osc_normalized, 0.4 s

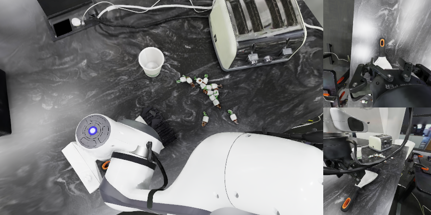R 502 451 115, -2 8 -100, 99 11 -1, 88. Camera 375 353 955, 20 -12 -97, -52 -86 0

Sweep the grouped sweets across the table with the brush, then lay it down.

[-0.002, 0.004, -0.001, 0.000, 0.000, 0.000, -1.00]
